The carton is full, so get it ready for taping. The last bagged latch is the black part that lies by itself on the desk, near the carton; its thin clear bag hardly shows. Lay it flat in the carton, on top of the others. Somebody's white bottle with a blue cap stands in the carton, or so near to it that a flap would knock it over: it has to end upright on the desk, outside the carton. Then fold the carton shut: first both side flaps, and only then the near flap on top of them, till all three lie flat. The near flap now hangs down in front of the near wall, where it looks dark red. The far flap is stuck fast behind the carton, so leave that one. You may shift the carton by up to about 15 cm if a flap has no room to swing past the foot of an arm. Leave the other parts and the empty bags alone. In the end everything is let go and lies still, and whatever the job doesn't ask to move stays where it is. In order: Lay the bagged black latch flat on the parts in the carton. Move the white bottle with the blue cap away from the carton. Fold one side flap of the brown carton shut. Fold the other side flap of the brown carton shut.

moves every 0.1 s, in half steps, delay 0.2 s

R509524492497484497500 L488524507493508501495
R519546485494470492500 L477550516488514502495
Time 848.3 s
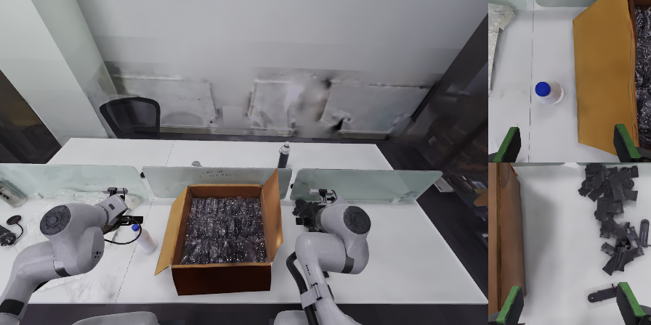C546 R573690359500588547600500501091e561643209 L391688356499588547600500503091e410642209

R531576475490450488500 L460582527481524502487
R537594470487436484500 L449604539477530503492
R540604467486426483493 L444616548473534504485
R540608467488424482493 L443622554471538506492
R543608467488422482492 L452598552475532505490
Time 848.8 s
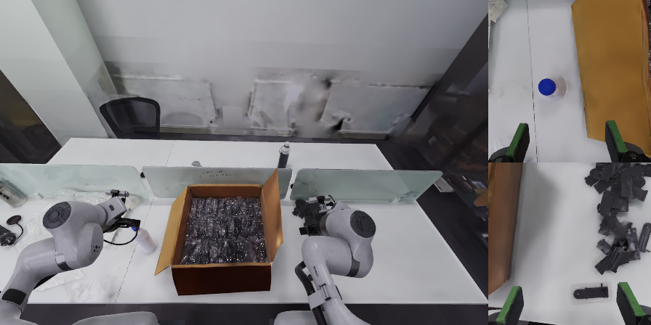C546 R578703355494591540596494528089e566644210 L385702358503593537600500491077e407635217

R543610467486422480500 L460572548480526504500
R544608469486422480495 L473536540488518504500
R546610471486422480500 L483510530495512504500
R547610472486422480500 L489494522500506503500
R549610475486422480500 L493488516
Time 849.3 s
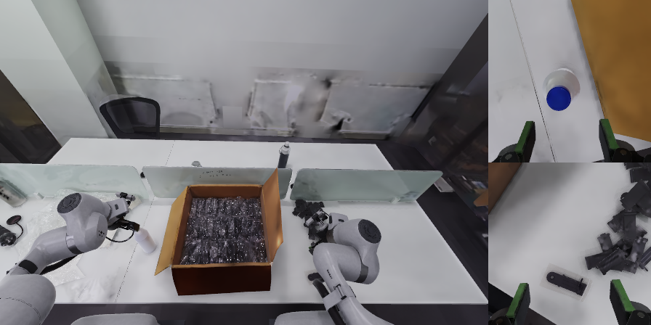C546 R585723347488596527571489570078e574642213 L379717364507597524597499478066e401624234

R551612474486422480495e547454570 L494488512
R552612475486422480495e546452579 L496490511
R551614474485422481494 L496492508
R551614474485422481500 L499496506
R554614471485422481495
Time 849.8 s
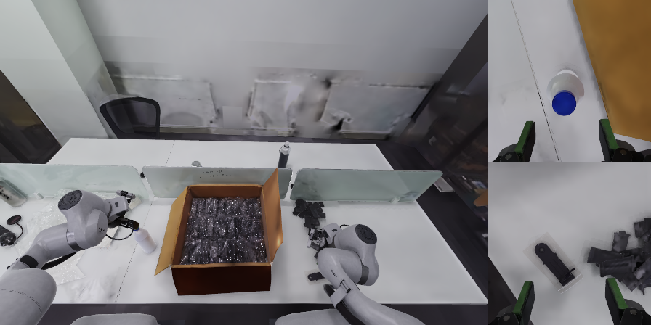C546 R593743341490599513529491595072e581635223 L378716365506597525597500476066e401623236

R557616472485422479500
R551596477488436482500
R545578482490450485500e515458607
R534548491492468491500e510474572
R527524499496482493500
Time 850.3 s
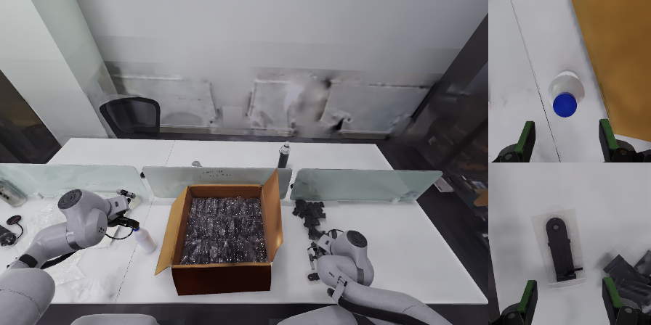C546 R600762335497600502486498599067e586628238 L378716365507597525597500476066e400623236

R522506505499490496500
R518500509502494496500
R515498509503494497500
R513500507
R509500505
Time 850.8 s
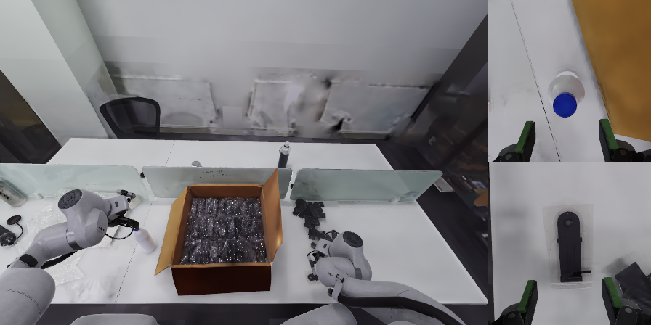C546 R602765334499600499479501598067e587625245 L378716365507597525597500476066e400623236

R505500503
hold
hold
hold
hold
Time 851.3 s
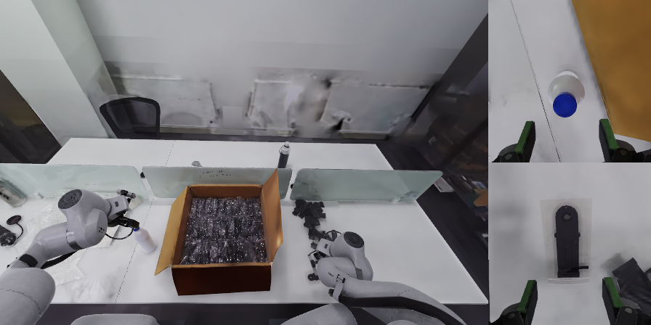C546 R603765335500600500478500597067e587625247 L378716365507597525597500476066e400623237

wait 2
R499524498 L500518503
R496548498 L499534506
R492578494498502501500 L501556507
R490600488 L502572506
R495596484493502495500 L507572505
R506584485492502491500e473488692 L509566505
R520564489493502488500e496504637 L511556507
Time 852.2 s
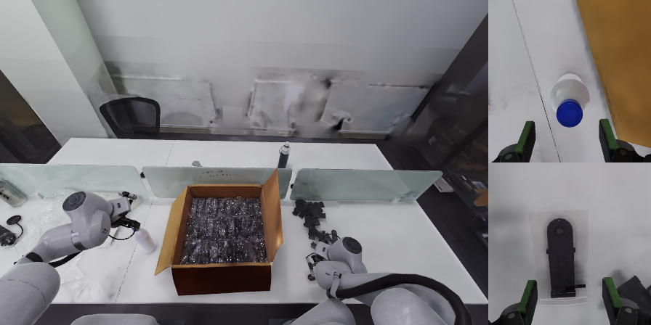C546 R600776335494600503479496598067e588623262 L377723367505597525597501477066e400621242

R519552492497502490500e527518587 L511548507
R513538497498504494500e538520549 L513532503
R502530499e541518528 L512520498
R493524498498506501500 L512512496
R486516501499506506500 L512506496
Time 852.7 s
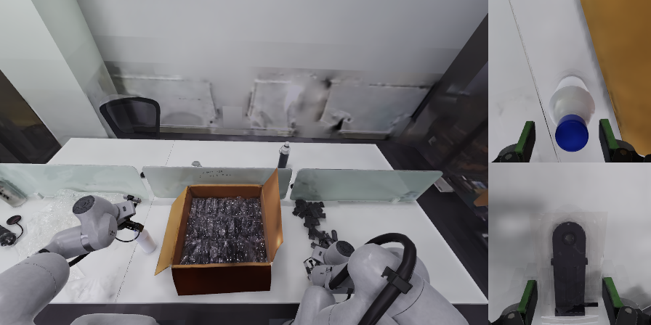C546 R604784334502600500476500597067e587622280 L377731369504597524597502476066e399619248

R484512503499506506500 L512506496
R484510503499506506500 L512506496
R484508503499506506500 L512504496
R484508503499506506500 L509502495
R486508501501504504500 L507500496
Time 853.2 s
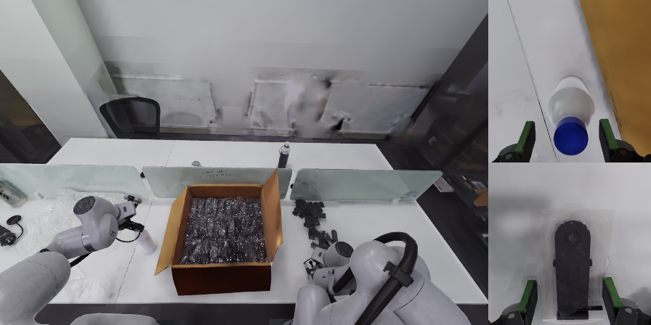C546 R603785334502600500477500597067e589623282 L378731369505597525597501476066e398619248

R490506500 L503498497
R494504499 L503496497
L502496499
L502496499
R504498499
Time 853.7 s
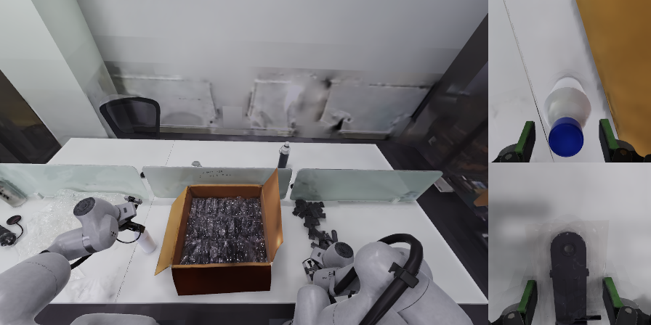C546 R601786334499600501479499598067e591624282 L378732369506597525597500476066e398619248

R503498497
hold
hold
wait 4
R503498497499500498460 L499500498498500501460
R503498497499500498460 L499500498498500501460
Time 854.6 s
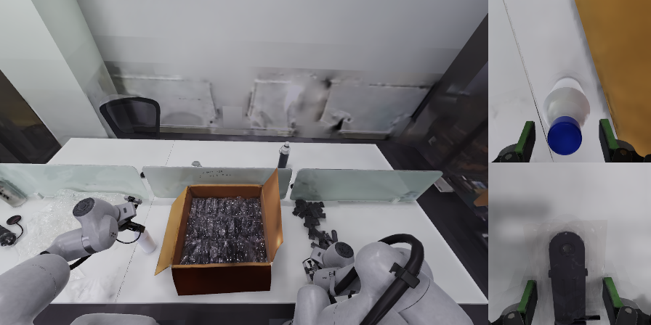C546 R602786334499600501479499598067e591624282 L379731368507596525597500476066e398620247

R502498499499500498460 L499500498498500501460
R500500500500500500460 L500500500500500500460
R500500500500500500460 L500500500500500500460
R497502500498500501468 L500500500500500500464
R497502500498500501468 L500500500500500500470
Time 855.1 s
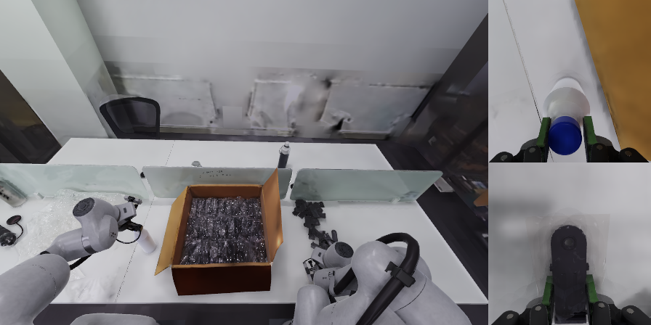C546 R603785334502600500479500598033e589623282 L379731368507596526597500476031e398620247

R497502500498500501468 L500500500500500500470
R497502500 L500500500500500500470
R497502500
R497502500
R497502500
R497502500
R497468500 L500474500
R497436500 L500446500
R499390496e470492292 L500408500
R505352481e480520209 L498374504
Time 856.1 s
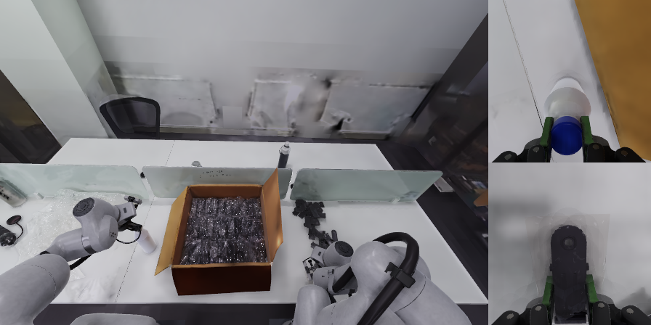C546 R602784336500600501479499598033e589623279 L379731368507597525597499476031e398620246

R511342478e485536190 L497374505
R519328492506500498490e487550180 L493390504
R535334508513502494490e483550207 L490426500
R547350513516504492490e476548246 L489456499
R549378509518504490490e471544299 L489476499498496504490
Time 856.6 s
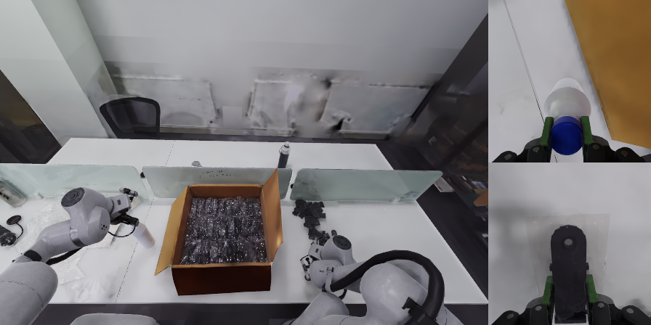C546 R597776332497600493477506597033e588623263 L380714368509596526597498474031e399622239

R534420503515502493490 L488482502498496504490
R510462500509500498490 L488482502498496504490
R493488498 L488482502498496504490
R490498498 L491486502
R492502496 L494494502
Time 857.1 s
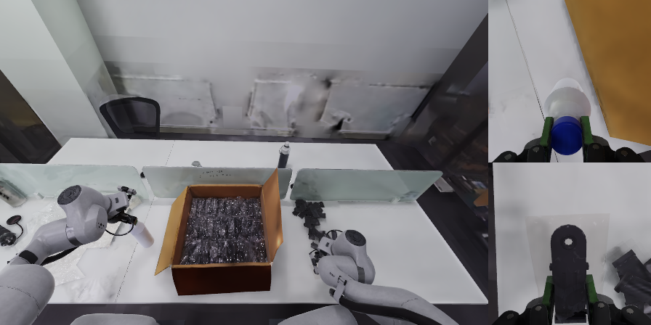C546 R604760334501600500480500598033e585627239 L379712368508596526597499475031e399623237

R495502497
hold
hold
hold
hold
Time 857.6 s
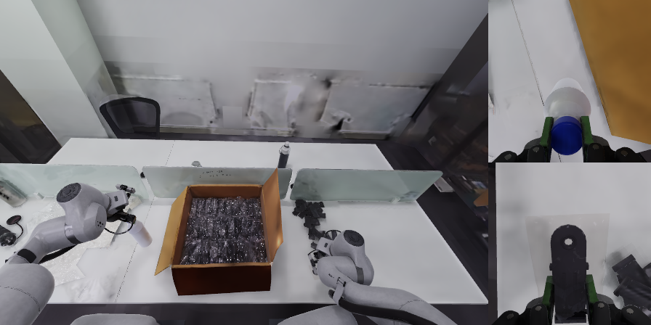C546 R602761334501600500478501598033e586627238 L379711368507596526597500476031e400623238

hold
hold
hold
hold
hold
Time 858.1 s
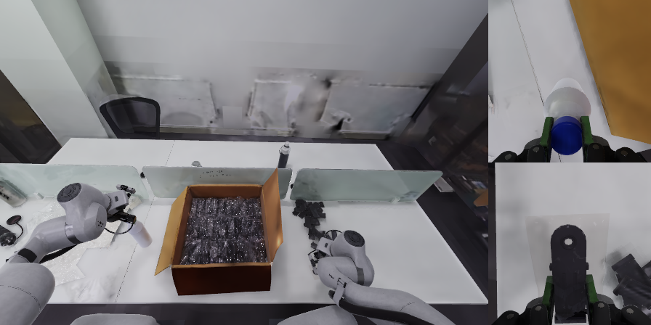C546 R603760334501600500479500598033e585628237 L379711368507597525597500476031e400622238

hold
R488462504 L485498517
R476424512 L470498532
R459372523 L447498556
R448334532 L431500574
R441312535505502503490 L426502589
R437306533507500505490 L427504598
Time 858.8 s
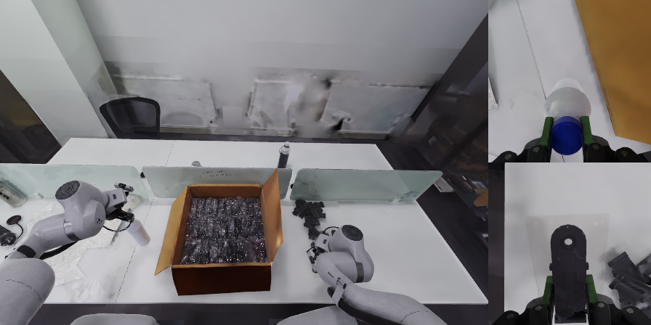C546 R599748335503600497478503598033e585632229 L373711372506597525597500477031e399621244

R431306533505500503490 L431506602
R427308534 L431506602
R425310535 L430504604
R425310538 L427502603
R422316540497498505490 L429506599
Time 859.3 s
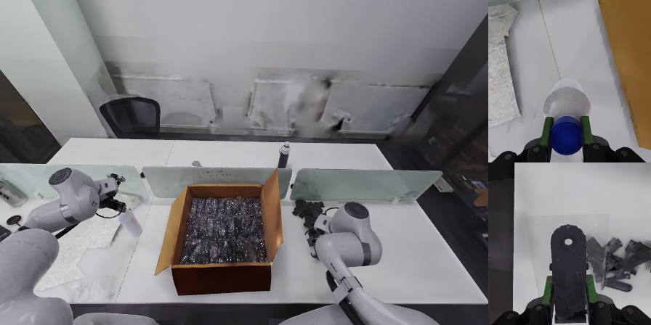C546 R589714339503600501480499598033e586640219 L360711385506597524597500477031e397618262

R419320543497500505490 L432510594
R402344551494506505490 L444524580
R387364561493512504490 L455536565
R362400574493520504490 L470554545
R342428585491528502490 L481566531
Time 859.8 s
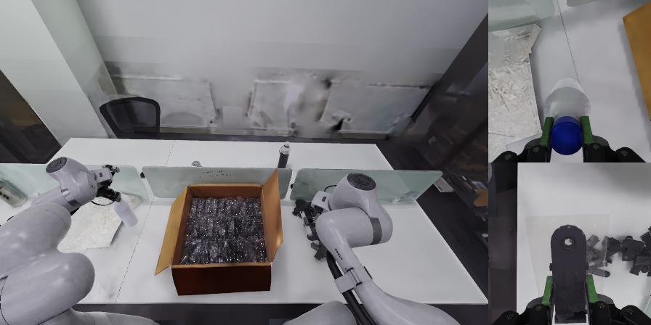C546 R577683344501600504483496599033e587636225 L348714399506597525597500477031e397618280

R323456593491536502490 L488570523
R311474597491540502490 L491566518
R303484604493544504490 L492552512
R299488607495544504490 L495540507506500501490
R300494609497544505490 L495530504507500499490
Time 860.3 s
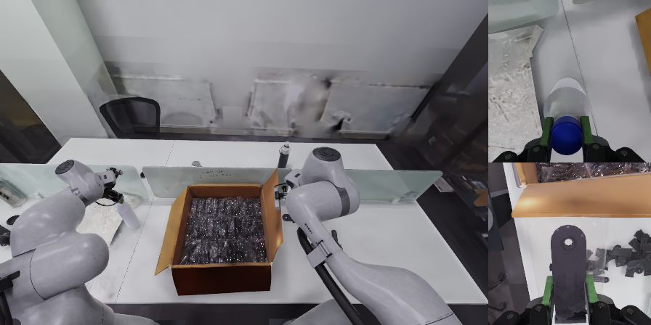C546 R550673355502600502507498600033e579625240 L347725403506597522597499476031e398620290

R299496607497544505490 L498526501507500499490
R311520600497538505490 L499524498507502499490
R324540594497534505490 L499524498507502499490
R348582583497524505490 L499518498507500499490
R368614572497518505490 L499514498507500499490
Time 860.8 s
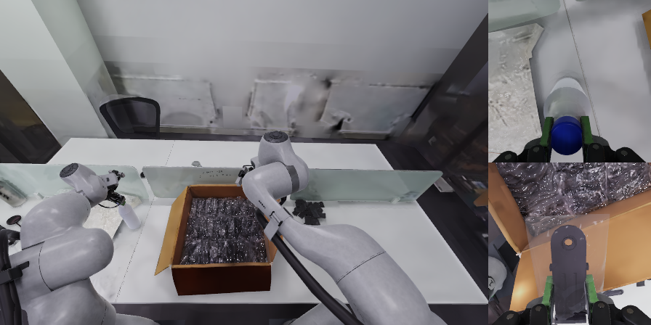C546 R520674370502600502534498594033e567618259 L346730403506597522597499476031e398621294

R389648557497510505490 L499508498507500499490
R403670546497504505490 L500506500507500499490
R413688535 L500504500507500499490
R417694531 L500504500507500499490
R419694527 L500504497
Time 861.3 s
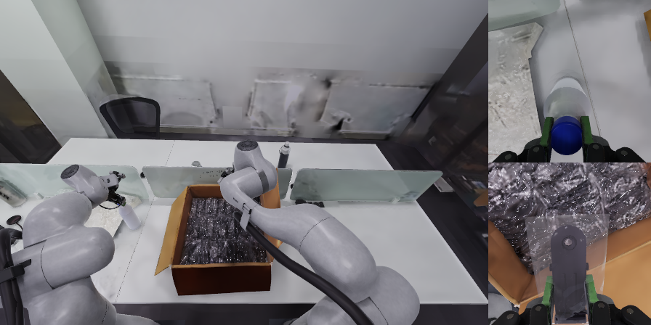C546 R504699380502600501541498591033e558617274 L346731403506597523597500476031e398621294

R421694526 L502502496
R428688520 L501502494
R436682516 L503500495
R446672510 L503500495
R455664505 L505500496
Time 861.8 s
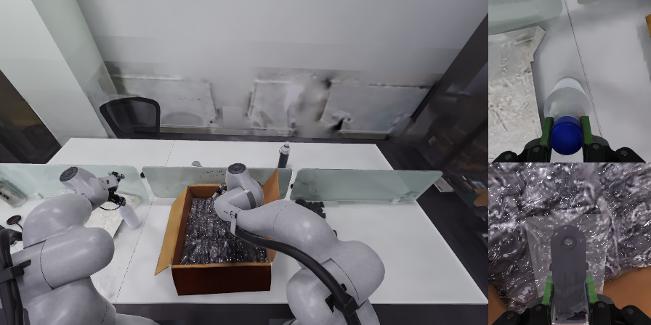C546 R497732385502600501541499591033e550619288 L346731403506596526597500476031e398621294

R463634502 L503500497
R467608498
R470578498
R470558498
R471540496
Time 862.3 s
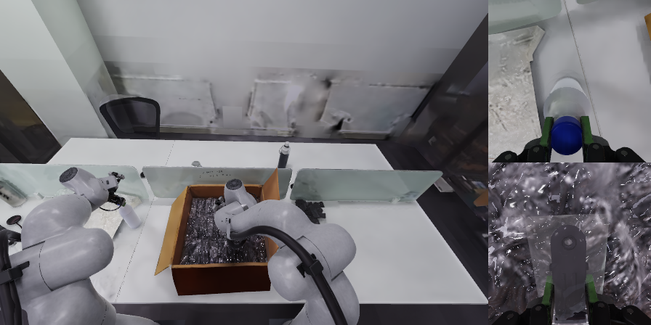C546 R495755386502600500541499591033e543623299 L346731403506596526597500476031e398621294

R471528496
R472522494
R472518494
R472518494
R472518494
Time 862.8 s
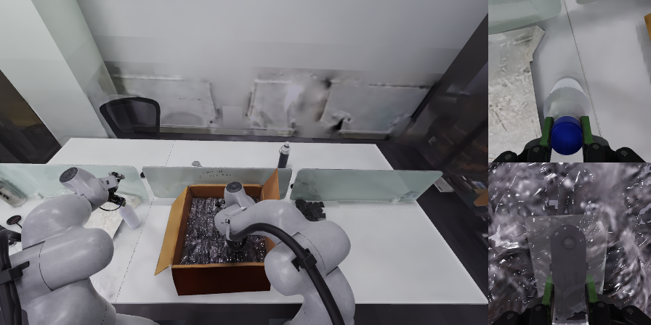C546 R495757386502600500541499591032e541625301 L346731403506596526597500476031e398621294

R478518495
R485514497
R494508499
R498504501
R500504500
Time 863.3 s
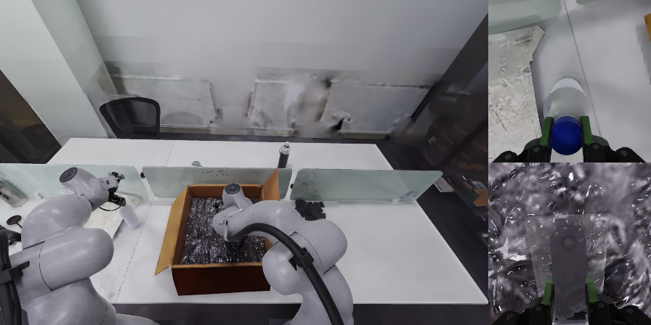C546 R491759385500600500541500591032e540625302 L346731403506596526597500476031e398621294

R500504500
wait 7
R500502500500500500534 L502500499499500498536
R500502500500500500534 L502500499499500498536
R500502500500500500534 L502500499500500500536
R502502499500500500524 L498500501500500500528
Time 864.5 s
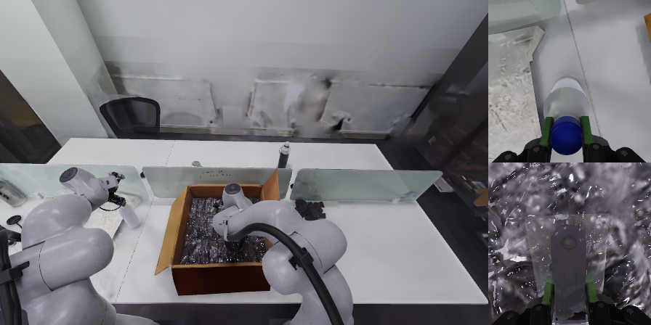C546 R491759385499600500541500591042e540625302 L346731403507596525597500476038e398621294

R502498499500500500514 L498500501500500500519
R500494500 L498500501500500500510
R504452499 L498476488
R510412497 L498452476
R519356495 L507438448507504496500
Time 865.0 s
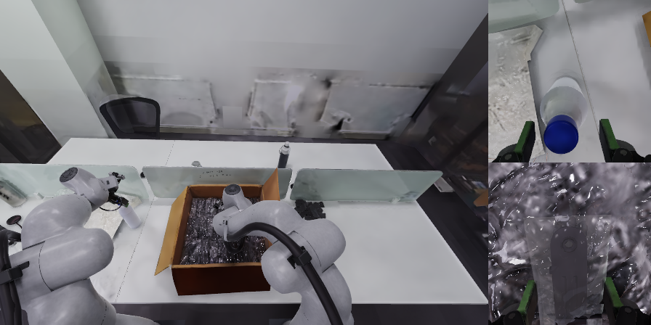C546 R491760385499600500541500591067e541625301 L346731403507597525597499476067e398620291

R528310490 L516432422515508490500
R535284487 L536456386530518480511
R540276483 L554482358543528473511
R543280480 L566502343553534467516
R543288480 L573510343561536464507
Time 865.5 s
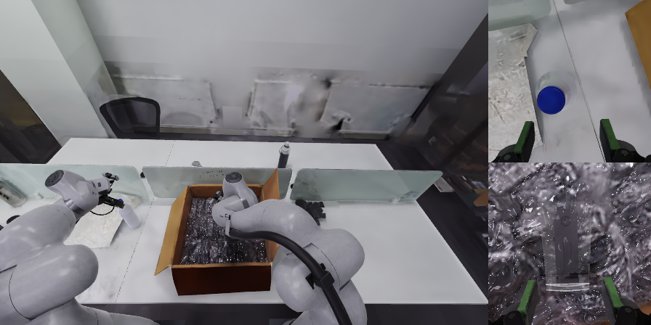C546 R492733386498600501541500591067e548620291 L349723391515593532595495468077e395619275

R543292483 L576518350563534464513
R544296485 L580522360565532465507
R551304487 L586536371563532467507
R558312486500500497500 L585544379562530465500
R582344480504500505500 L582560389559528468500
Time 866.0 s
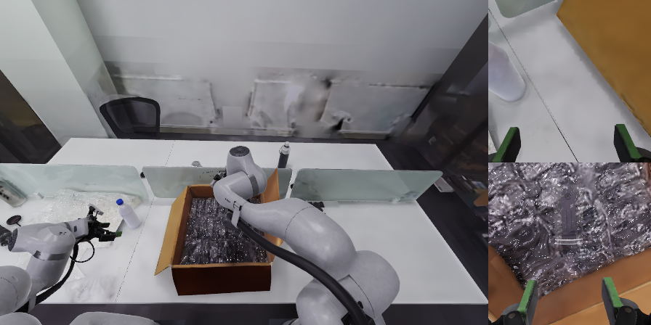C546 R497696383497600500541501591067e557617277 L361730361545573552582488445091e388623244

R602370473508502509500 L576572397557526469500
R635414460511502520508 L568586403554524471500
R659444445514502530508 L561598404549524475500
R679476429516502539511e592532335 L549606421539520481500e383568495
R689498421518500545505e594548321 L542612437531518485500e374588491
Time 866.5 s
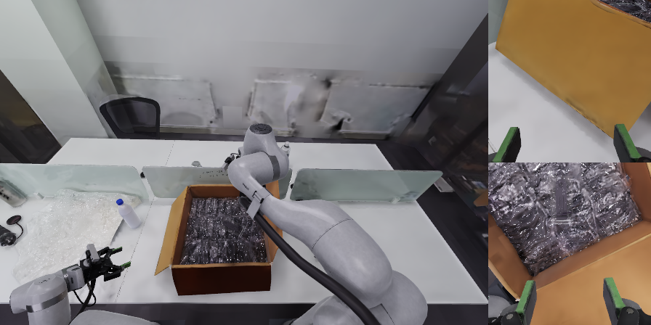C546 R513674381489599505540500591075e565618265 L379745339569539560568493427091e376635227

R689510416524500548509 L531616472519512492500
R684516415525500549505 L520616499513506497500
R660526424526500551511 L500602518505500503500e404612483
R639532433527500553505 L489588524502496506500e428602478
R600552458528500557505 L472560523501492507500
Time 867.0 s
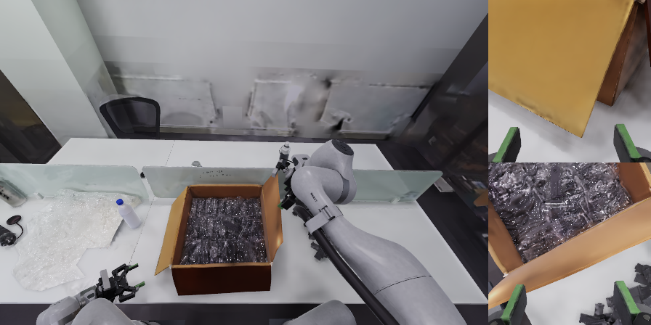C546 R549674371462591516541501591086e580624243 L393763330579524556558498419091e358648225

R570568479530500558500 L460542520499490506500
R531592503531500563500 L452532514496490508500
R503608523530498566500 L449530508494492508500
R472612533529498561500 L451530506492492509500e500518484
R455610537527496558500 L453530505492492509500e500518484
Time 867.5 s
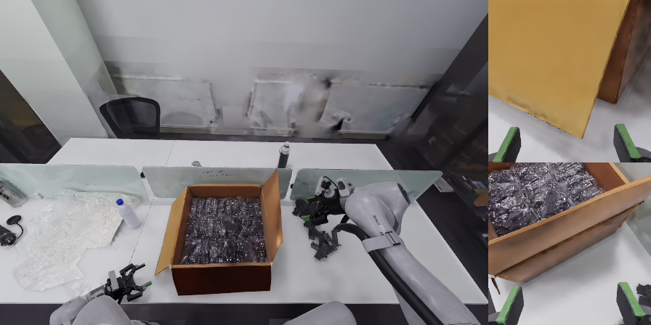C546 R566687369432567531542500591091e592634231 L395767332579521557559500419091e351659223

R445578527519496539500 L460522504495492507500
R443548515512496524500 L473510504500494503500
R457514504507498512500 L486504501
R473498499505498506500 L496500501
R488492494504498505500
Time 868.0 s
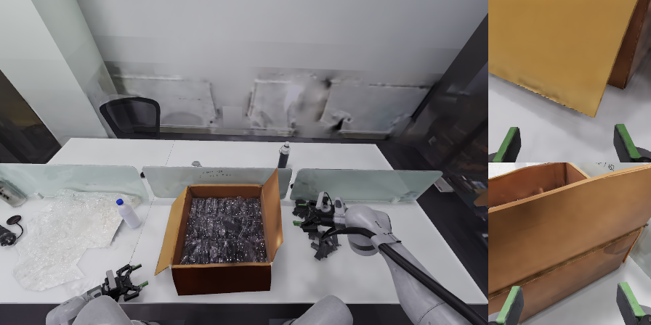C546 R558703375419546536541501591091e605639236 L389771333577526558561500420091e351660222

R492490494 L503498497
R492492494 L503498497
R492492494 L503498497
R493494495 L506498498
R495496497 L506498498
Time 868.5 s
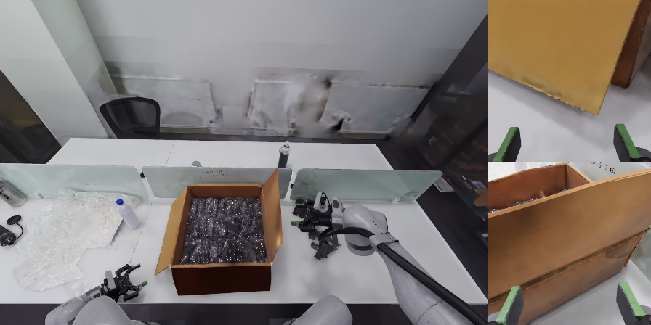C546 R557703375418545536541500591091e606640237 L389771333576525559561500421091e351661221

R497498497e511512494 L506498498
Re510510497 L503498497
L503500497
R502504499
R503504500
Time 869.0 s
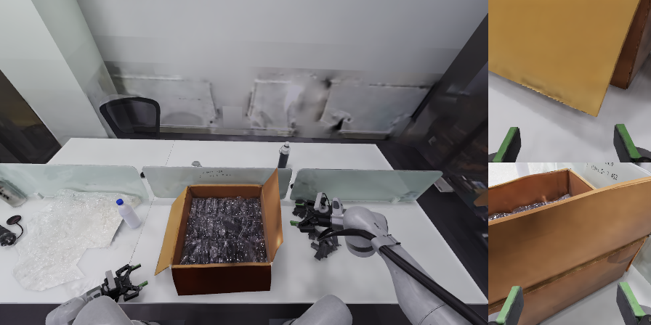C546 R556702375417542536540500592091e607641236 L389771333577525559561500421091e351661221

R503504500
hold
hold
hold
hold
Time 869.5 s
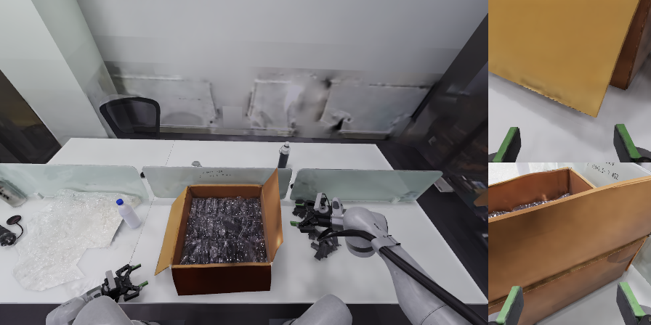C546 R557702375417543536540499592091e607642236 L389771333577525559561500421091e351662221

R465490505495500494500 L517508512
R432480509493496485500 L537518527
R386478518490492475500 L554524538
R355484528486490467500 L567530551
R343514535485490466500 L572532557e443586518
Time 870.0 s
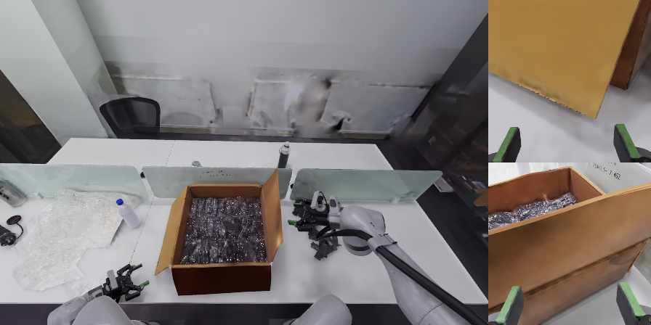C546 R550699376419547534538499592091e607639239 L392772334576527559561500421091e350663222

R339542540484490464500 L571532561e440598521
R349574546484490464500 L550522549
R361594551487490465500 L531514534503498495500
R381620556488490466500 L505504525
R396636556489492468500 L485500517
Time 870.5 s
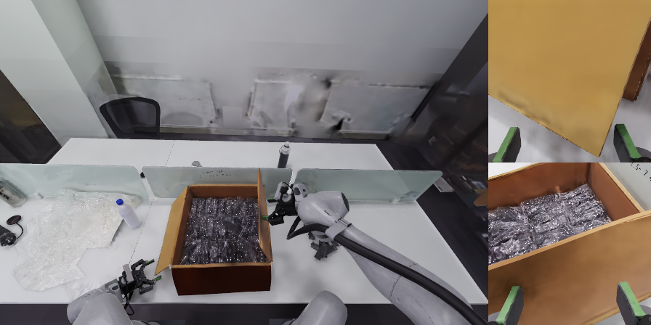C546 R520704380427563524531499595091e600630256 L403776342577527558560501420091e343671224

R425648556490492469500 L463492515
R450652556494490471500 L447482515
R479620553498492476500 L428468510
R496584549502492480500 L416458504
R504544540504494486500 L404440509502502499500
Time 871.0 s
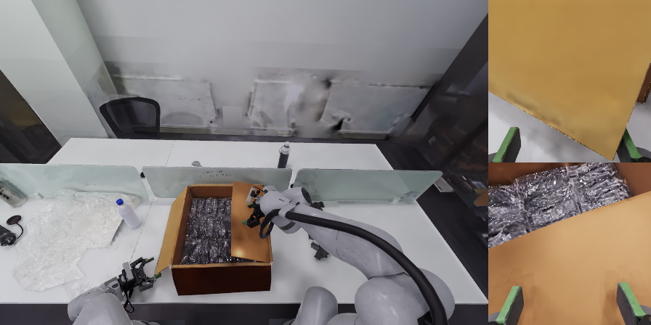C546 R504728385435575515526503596091e583621278 L399775343576527559561501421091e344672224

R504520527504496492500 L402424513503504500500
R501506517 L410400522504508502500e534454488
R499502511 L419382530506512501500e534456491
R499500508 L433364539504512499500
R498502507 L447352543503512497500
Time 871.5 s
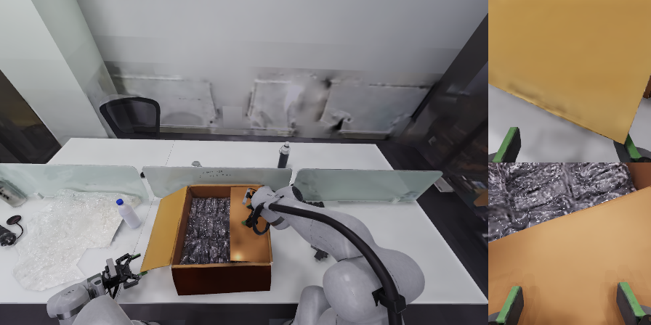C546 R504733389441579516526500597091e572619285 L384762345577528558559505419091e350664221

R498502504 L469342544502514496500
R497502503 L484338541501514494500
R498502501 L506340542496514493500e524468501
L520342543495512491500e521474501
L542344546492510494500
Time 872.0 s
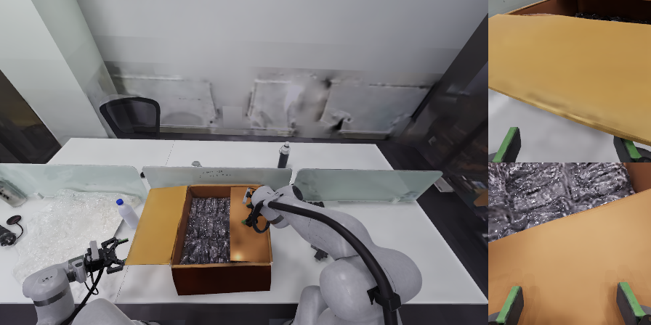C546 R504733390440579515524499597091e570619286 L377736353580529552553507415091e355657220

L558342549489508493500
L579348546487508500500
L595356544487510506500
L614374541487512513500
L627388541485510517500
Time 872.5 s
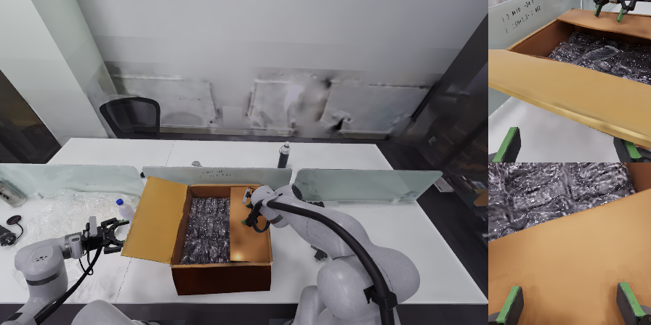C546 R504733390440579515524499597091e569619286 L387710362582535546548502412091e360650222

L636412544486510521500
L646430549485508525500e513446554
L655456551485510525500
L664472552486510524500
L668496551486510521500
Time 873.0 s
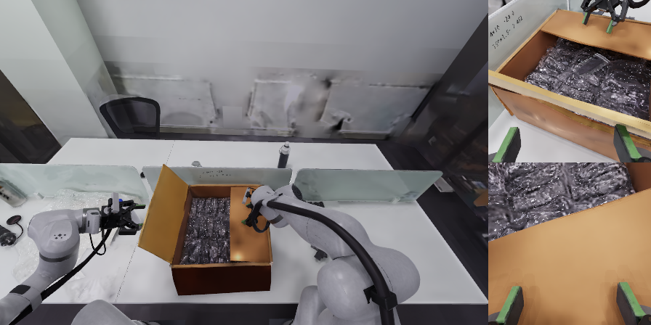C546 R504733390440579515524499597091e569619286 L410694369577552537542502409091e364642227

L667514550486510521500
L660540550486508521500
L653556551488508520500
L641578553489508522500
L631594553489510522500
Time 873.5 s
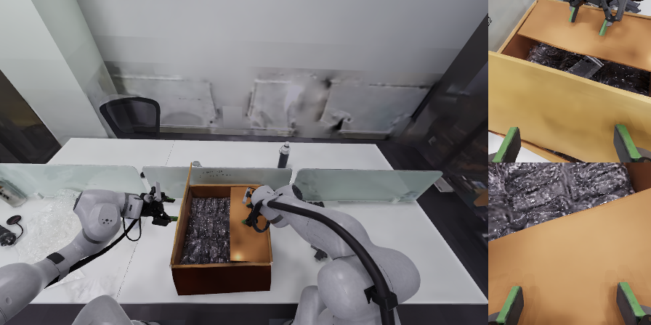C546 R504733390440579515524499597091e569619286 L439698375570565528536501407091e368631245

L613612553491508520500
L598626554492508519500
R500502497 L571628553495510517500
R502502499 L549624550497510515500
L529588546500508513500
